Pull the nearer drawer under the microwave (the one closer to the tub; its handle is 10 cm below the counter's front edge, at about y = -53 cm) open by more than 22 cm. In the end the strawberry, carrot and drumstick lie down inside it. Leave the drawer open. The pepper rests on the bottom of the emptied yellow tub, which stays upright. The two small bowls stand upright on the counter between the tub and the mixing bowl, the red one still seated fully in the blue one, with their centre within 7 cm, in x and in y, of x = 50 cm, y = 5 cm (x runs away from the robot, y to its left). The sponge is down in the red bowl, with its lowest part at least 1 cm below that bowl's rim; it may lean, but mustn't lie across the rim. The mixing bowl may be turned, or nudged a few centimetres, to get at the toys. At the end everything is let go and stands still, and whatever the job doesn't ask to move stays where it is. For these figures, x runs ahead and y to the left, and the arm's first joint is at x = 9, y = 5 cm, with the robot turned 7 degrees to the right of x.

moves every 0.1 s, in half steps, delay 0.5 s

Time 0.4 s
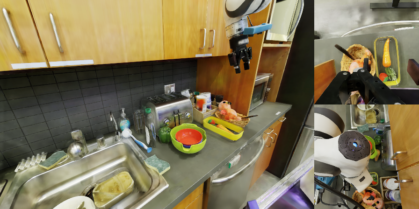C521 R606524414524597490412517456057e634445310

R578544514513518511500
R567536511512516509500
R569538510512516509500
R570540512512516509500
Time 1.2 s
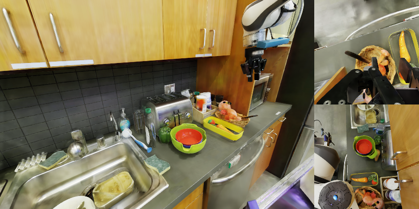C521 R626537419513599493404511475038e636445309

R579550523511516510500
R567544518508512509500
R565546519509514511500
R564546522509516511500
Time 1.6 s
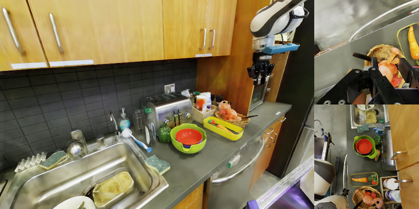C521 R636543421509600496402508485038e637445309

R573552524510518513500
R561544520509514511500
R563548520509514511500
R564550522510516513500
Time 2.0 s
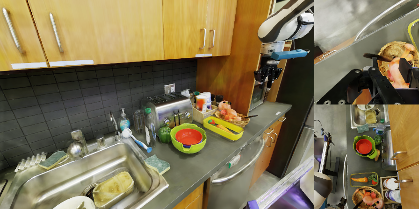C521 R647549423505600499400505493038e638445310

R571556525510518513500
R562548521509514511500
R564552522508514509500
R565554527510516508500
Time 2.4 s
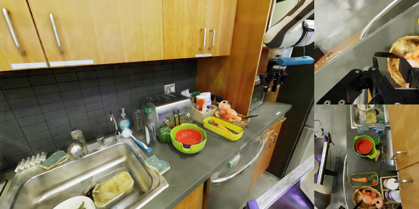C521 R657556426501600503400501502038e639445315

R573558529511518510500
R565550527509516507500
R568554527509516507500
R570558531509518507500
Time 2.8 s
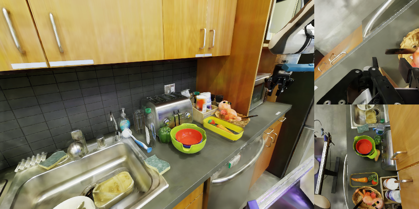C521 R665563428495600507401495511038e639445321

R575564532510518508500
R568554527508514505500
R569560529510516506500
R568564532512520509500
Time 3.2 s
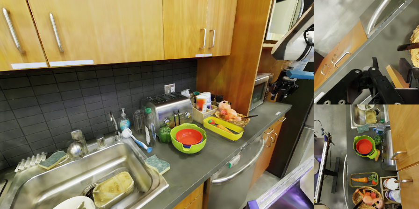C521 R673571430491599512403489521038e639446330

R562558530514518508500
R566566528518522510500
R565572531524528513500
R564578534531532517500
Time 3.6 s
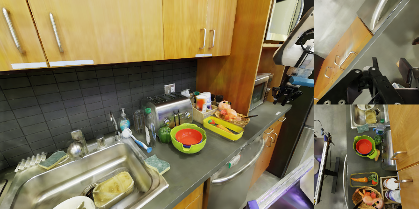C521 R681579433487598517406482529038e638448341

R568584532532534518500
R566588533533534520500
R560590534534534522500
R545564532525522515500
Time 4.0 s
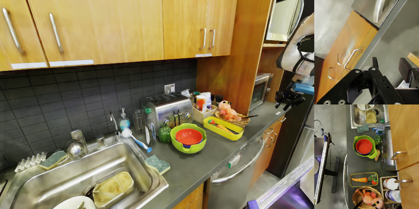C521 R688588435482595526412473539038e639452352

R543564533525524515500
R540566536529526518500
R529548534524520513500
R535562528527522514500
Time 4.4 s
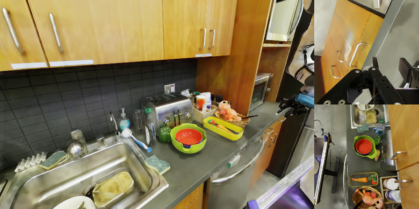C521 R696600438480588543424458549038e644459362

R538570529531526517500
R533556527526522512500
R534564522524522513500
R532560523524522513500
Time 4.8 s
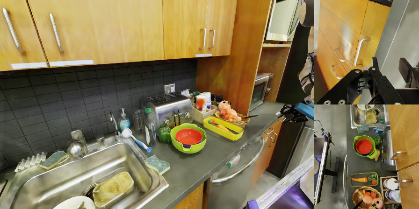C521 R700610440479580556436445554038e651467370

R530556526524522513500
R524542521519516508500
R525538518517514506500
R523530519516512504500
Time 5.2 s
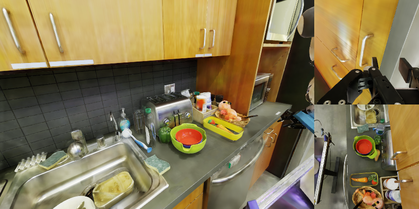C521 R704619442480571567448434554038e657475375

R520526518516512504500
R519524517514510503500
R518522515514510503500
R517518513513510502500
